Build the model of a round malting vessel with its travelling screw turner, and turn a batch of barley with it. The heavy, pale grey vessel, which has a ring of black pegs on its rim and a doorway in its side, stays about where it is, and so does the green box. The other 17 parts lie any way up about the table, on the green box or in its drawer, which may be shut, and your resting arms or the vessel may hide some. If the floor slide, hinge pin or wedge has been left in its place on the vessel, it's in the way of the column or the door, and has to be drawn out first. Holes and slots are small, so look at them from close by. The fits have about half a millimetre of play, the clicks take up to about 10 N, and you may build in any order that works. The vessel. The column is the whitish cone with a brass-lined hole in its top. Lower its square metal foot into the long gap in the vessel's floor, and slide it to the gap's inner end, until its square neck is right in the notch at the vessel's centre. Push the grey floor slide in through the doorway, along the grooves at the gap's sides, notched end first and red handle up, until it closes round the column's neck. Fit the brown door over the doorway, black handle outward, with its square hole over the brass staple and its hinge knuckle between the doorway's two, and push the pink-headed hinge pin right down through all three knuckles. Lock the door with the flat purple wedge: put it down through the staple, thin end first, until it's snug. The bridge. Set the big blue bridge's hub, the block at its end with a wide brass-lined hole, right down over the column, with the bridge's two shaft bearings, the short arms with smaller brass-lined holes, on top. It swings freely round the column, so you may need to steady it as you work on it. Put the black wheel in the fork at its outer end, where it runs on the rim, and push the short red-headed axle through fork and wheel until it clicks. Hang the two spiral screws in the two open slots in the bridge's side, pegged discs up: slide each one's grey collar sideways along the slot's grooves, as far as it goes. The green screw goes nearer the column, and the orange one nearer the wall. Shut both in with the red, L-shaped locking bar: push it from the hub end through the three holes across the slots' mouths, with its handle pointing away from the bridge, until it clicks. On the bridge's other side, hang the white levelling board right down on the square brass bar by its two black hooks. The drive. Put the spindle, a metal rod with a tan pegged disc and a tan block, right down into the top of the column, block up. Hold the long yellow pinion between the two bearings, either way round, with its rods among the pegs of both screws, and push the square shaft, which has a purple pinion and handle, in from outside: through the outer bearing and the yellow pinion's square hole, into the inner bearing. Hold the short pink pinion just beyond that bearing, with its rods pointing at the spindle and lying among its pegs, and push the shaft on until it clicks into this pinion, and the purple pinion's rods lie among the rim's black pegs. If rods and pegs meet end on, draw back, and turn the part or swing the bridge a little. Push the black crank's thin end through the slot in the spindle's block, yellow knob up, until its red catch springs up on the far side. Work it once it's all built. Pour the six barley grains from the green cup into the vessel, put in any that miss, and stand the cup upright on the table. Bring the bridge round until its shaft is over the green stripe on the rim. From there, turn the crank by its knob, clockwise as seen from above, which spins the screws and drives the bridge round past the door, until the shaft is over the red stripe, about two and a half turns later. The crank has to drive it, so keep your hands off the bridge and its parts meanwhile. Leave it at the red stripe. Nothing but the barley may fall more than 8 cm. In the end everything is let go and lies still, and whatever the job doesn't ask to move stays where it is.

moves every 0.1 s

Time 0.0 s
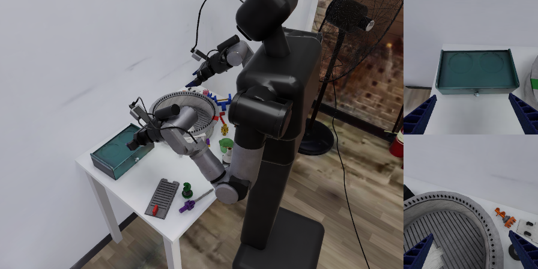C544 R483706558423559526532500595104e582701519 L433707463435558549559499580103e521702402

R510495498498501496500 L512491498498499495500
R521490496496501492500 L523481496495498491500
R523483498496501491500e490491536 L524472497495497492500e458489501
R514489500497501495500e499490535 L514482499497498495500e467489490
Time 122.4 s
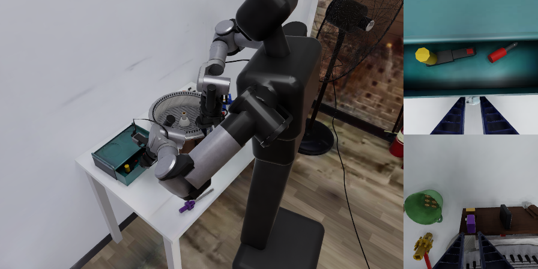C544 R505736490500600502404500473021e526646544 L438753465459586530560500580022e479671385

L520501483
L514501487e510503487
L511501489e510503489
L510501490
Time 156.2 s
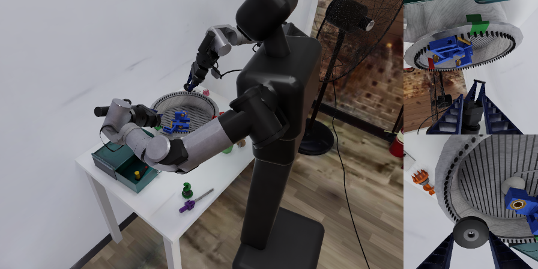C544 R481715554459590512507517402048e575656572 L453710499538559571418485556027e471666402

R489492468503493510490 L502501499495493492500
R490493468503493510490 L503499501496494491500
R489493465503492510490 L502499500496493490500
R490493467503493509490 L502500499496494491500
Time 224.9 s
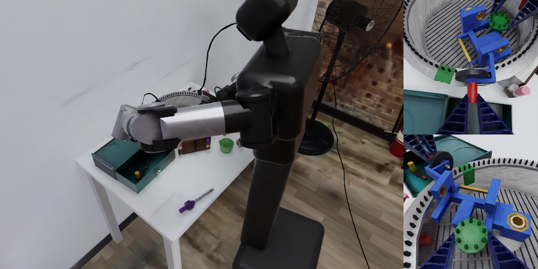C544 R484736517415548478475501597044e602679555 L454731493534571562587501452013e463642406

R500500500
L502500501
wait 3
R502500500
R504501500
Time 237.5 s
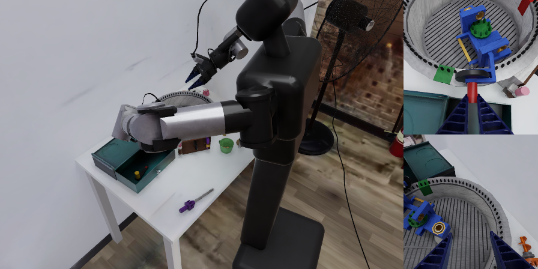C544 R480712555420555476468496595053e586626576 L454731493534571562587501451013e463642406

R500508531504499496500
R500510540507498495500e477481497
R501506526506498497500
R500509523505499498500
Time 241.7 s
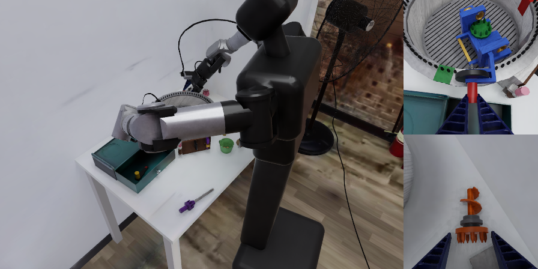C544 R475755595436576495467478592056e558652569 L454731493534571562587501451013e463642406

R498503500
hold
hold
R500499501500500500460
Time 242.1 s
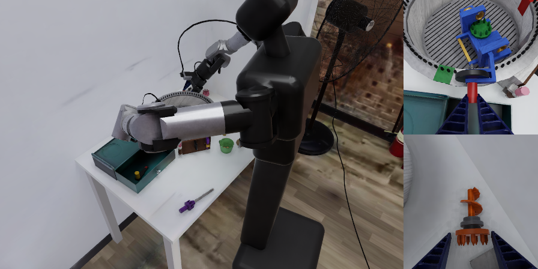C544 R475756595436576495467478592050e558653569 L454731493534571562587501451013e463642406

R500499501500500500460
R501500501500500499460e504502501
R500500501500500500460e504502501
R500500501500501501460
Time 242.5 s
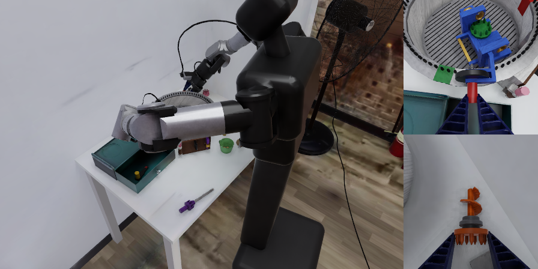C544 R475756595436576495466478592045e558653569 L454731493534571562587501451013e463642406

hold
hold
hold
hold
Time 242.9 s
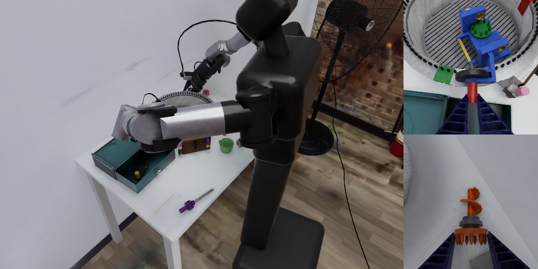C544 R475756595436576495467478592045e559653569 L454731493534571562587501451013e463642406

hold
hold
hold
R500487499
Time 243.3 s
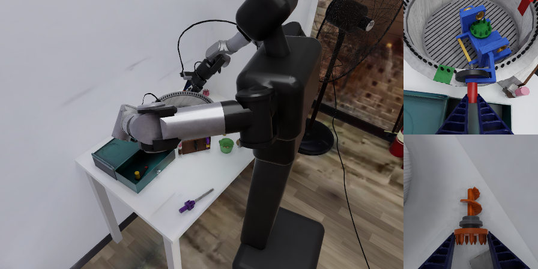C544 R475755595436576495467478592045e559652570 L454731493534571562587501451013e463642406

R500474499
R499464492497506503490
R500462483494512506490
R502462477493514507490
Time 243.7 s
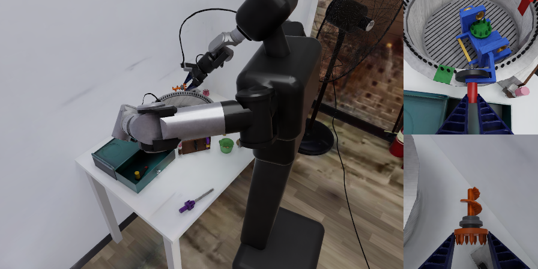C544 R475743593432573500478480596045e565640574 L454731493534571562587501451013e463642406

R502463475492514508490
R502466475491514507490
R501469476491515507490
R501474477492515506490
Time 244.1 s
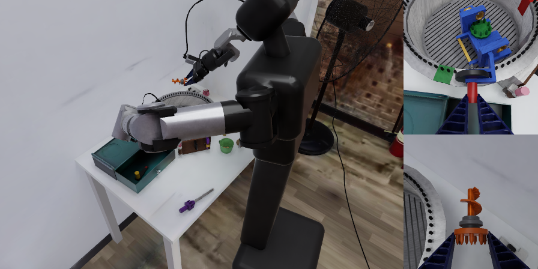C544 R476728585425566508503490599045e573631576 L454731493534571562587501451013e463642406

R502478476491515505490
R501480477490515504490
R501480478490515504490
R501482478490515504490e506501501
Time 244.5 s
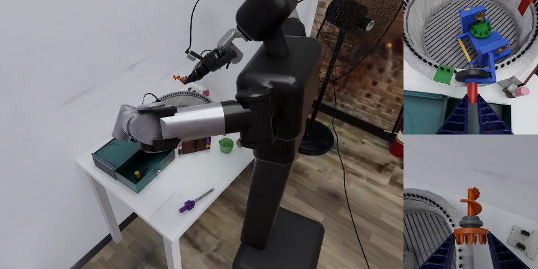C544 R478719576424563519530507595045e577628576 L454731493534571562587501451013e463642406

R501483477490515503490e504503501
R502486477489515501490
R502486477488514501490
R500486476488513501490
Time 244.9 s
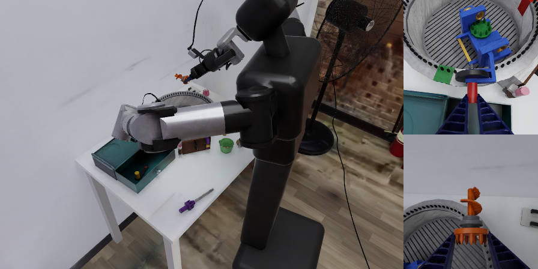C544 R479714568429565526551522583045e576628576 L454731493534571562587501451013e463642406

R500486477489514500490
R500487477488513499490
R500488476487512498490
R500489478487512498490
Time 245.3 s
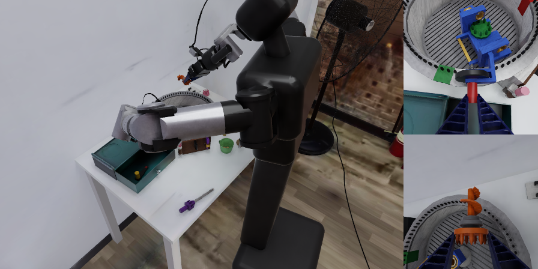C544 R480710559436572528567535565045e572626576 L454731493534571562587501451013e463642406

R500489477487512498490
R501490478487512497490
R500490477487511497490
R500491477486510496490
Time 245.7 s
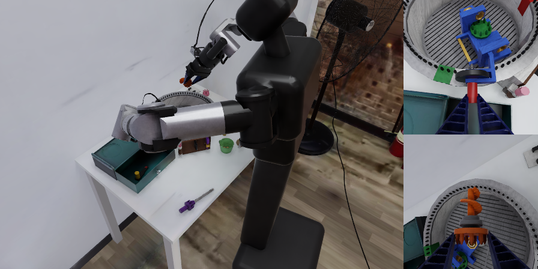C544 R482707550445580523580542544045e568624575 L454731493534571562587501451013e463642406

R500492478485509495490
R499493479485509495490e494502499
R499493479485509495490e494504499
R502496479485509494490
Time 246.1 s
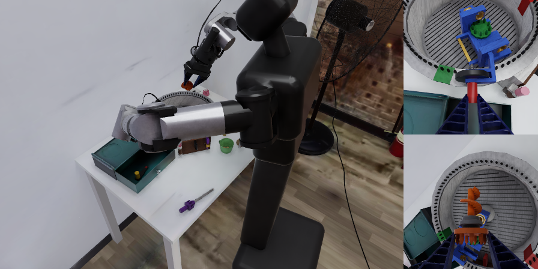C544 R483705541454588511588543522045e566624574 L454731493534571562587501451013e463642406

R501497479485508494490
R501497478484506493490
R500497478483506493490
R500499479483505494490
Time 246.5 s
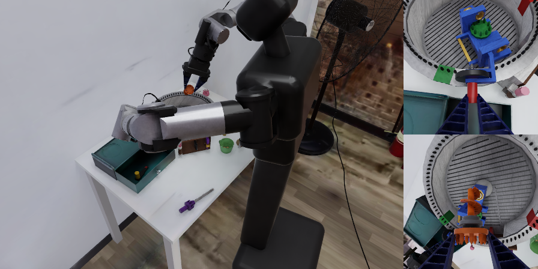C544 R484704532464593492593536503045e565625574 L454731493534571562587501451013e463642406

R501501479483504493490
R502502479483504492490
R501503478483503493490
R501506478483502493490
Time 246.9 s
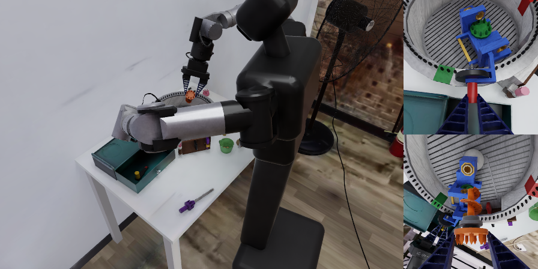C544 R485705523473592470596525491045e563629574 L454731493534571562587501451013e463642406

R501507478483501492490
R502512479482500492490
R502517479482500493490e492533496
R503523479482499492490
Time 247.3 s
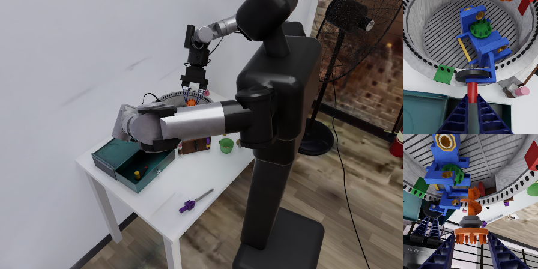C544 R487711514483583447599512488045e560640572 L454731493534571562587501451013e463642406

R503524477482498492490
R501529483486499494490
R501532487489499496490
R501523492493500497490
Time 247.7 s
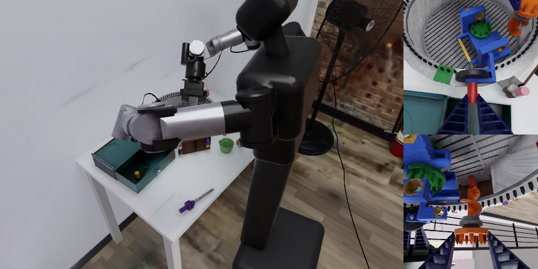C544 R487722507490572432599503489045e555653568 L454731493534571562587501451013e463642406

R500520496496501498490
R499519498
R500519498
R500511499
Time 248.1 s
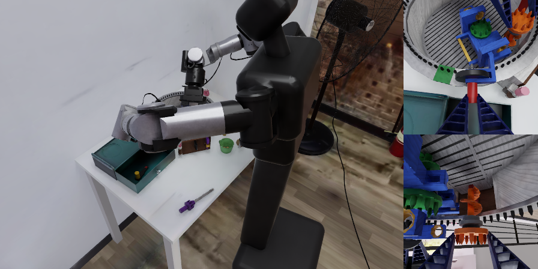C544 R487729507490571430599502488045e554658565 L454731493534571562587501451013e463642406

R501510498
R501511498
R501511498
R500509499
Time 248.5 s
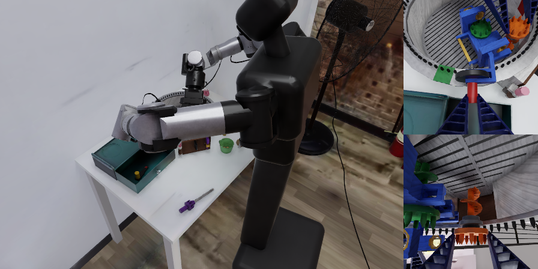C544 R487733507491571430599502488045e553660564 L454731493534571562587501451013e463642406

R500507499
R500507499
R500507499
R501507498
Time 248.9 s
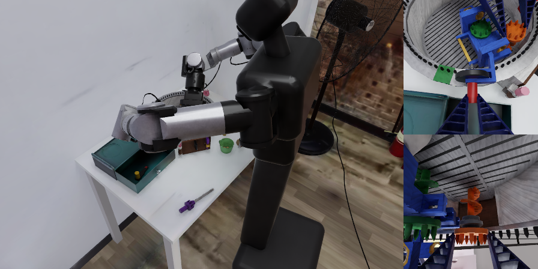C544 R487735507490571430599502488045e553661563 L454731493534571562587501451013e463642406

R501506498
R501503498
R501501499
R501501499
R501501499
R501501499
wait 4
R498500498501499500490
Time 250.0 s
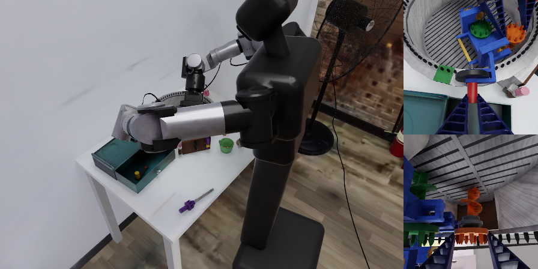C544 R487736507491571430599502488045e552662563 L454731493534571562587501451013e463642406

R497500496501499501490
R496499497
R495499497501500502490
R494499496
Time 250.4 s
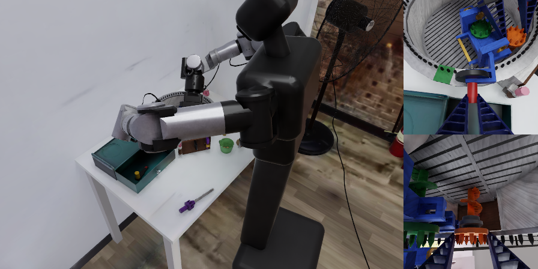C544 R486737505491571431599503489045e551662562 L454731493534571562587501451013e463642406

R494499497502500502490
R497499499
R498499500
R499499501
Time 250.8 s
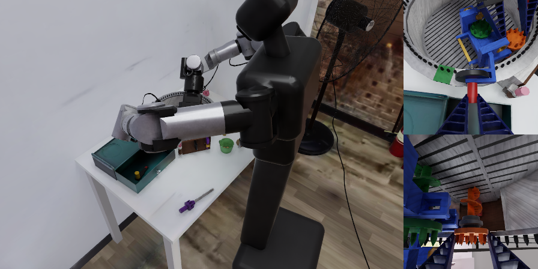C544 R485737504490572432599504490045e551661562 L454731493534571562587501451013e463642406

R499499501
R498499501
R499499501
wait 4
R497500501
R495499501
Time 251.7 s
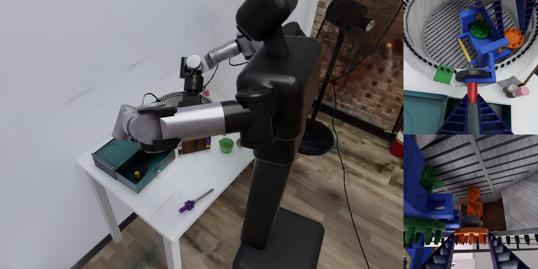C544 R484737505490573432599504489045e551661562 L454731493534571562587501451013e463642406

R496499499
R496499499
R494499499
R494499500
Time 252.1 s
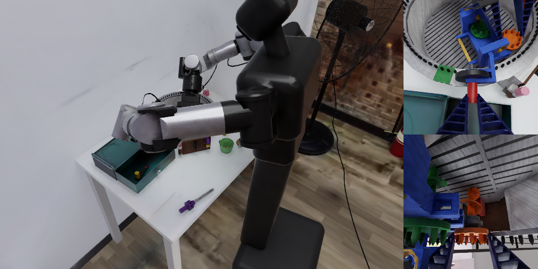C544 R483737505490573432599504490045e549661561 L454731493534571562587501451013e463642406

R495498500
R496498500
R498499499
R498499499
R498499499
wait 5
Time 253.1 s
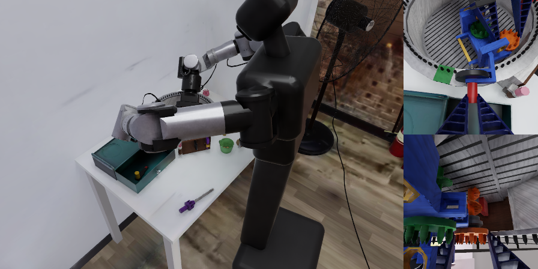C544 R482736505490573432599504490045e548661560 L454731493534571562587501451013e463642406

R496499500
R491499500
R489500501
R489499501
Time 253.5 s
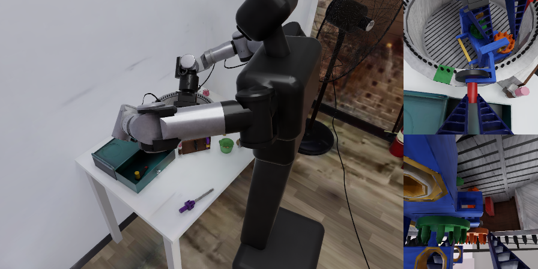C544 R479736505490573432599505490045e545662558 L454731493534571562587501451013e463642406

R490499501
R492500501
R493500501
R496500501
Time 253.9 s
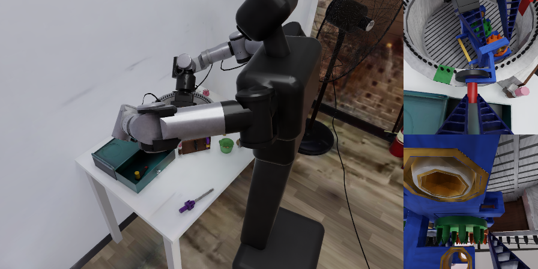C544 R475736506489573432599505490045e542662555 L454731493534571562587501451013e463642406

R497499500
R496499500
R495500500
R495500500
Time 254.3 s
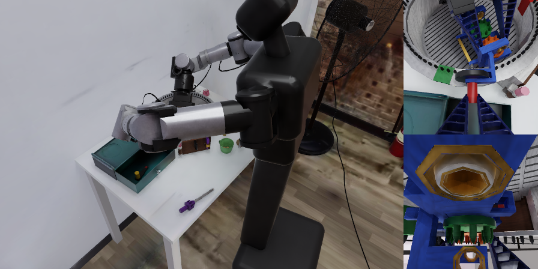C544 R474736506490573432599504490045e540662554 L454731493534571562587501451013e463642406

R498500501
R498499500
hold
hold
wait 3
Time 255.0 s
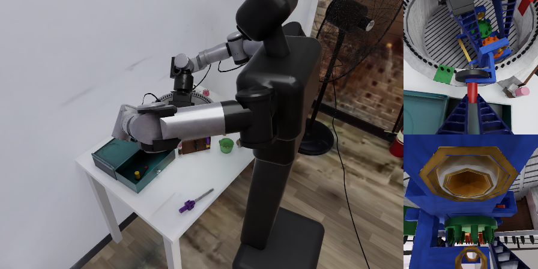C544 R473736506490572432599504490045e539662553 L454731493534571562587501451013e463642406

R499499500501501501514
R499499500501501501509
R500500500500500500507
R503502502
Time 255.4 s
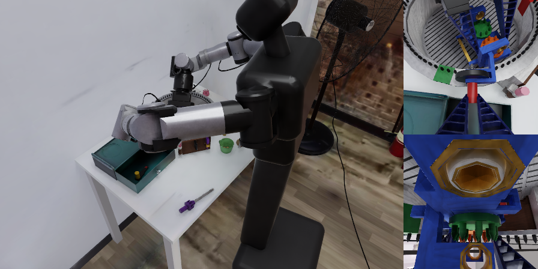C544 R473736506489573432599505489054e540662554 L454731493534571562587501451013e463642406

R502501500
R502501500
R501501501
R501502501
